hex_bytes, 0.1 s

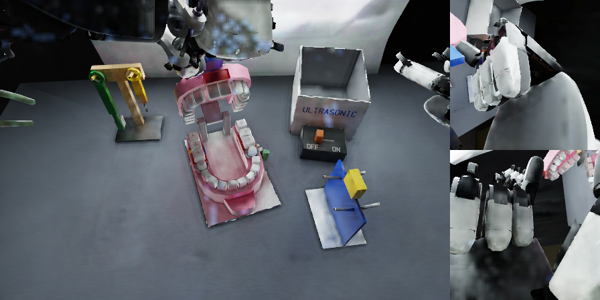R 238 250 274, -45 71 54, 72 65 -24, 53, tips 37 112 71, 39 34 79, 25 72 4, 39 72 -9, 54 69 -26. L -28 245 336, -4 99 15, 95 0 30, 24, tips 30 -94 69, 31 -44 70, 17 -69 6, 32 -69 -7, 46 -70 -20. Camera 485, -4 81 59, 100 5 0

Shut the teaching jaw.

80080080080080080068F80080080080080080080080080080080080080080080074E7F982B7F78287E5FFF800800800800800800800800800800800800800800800
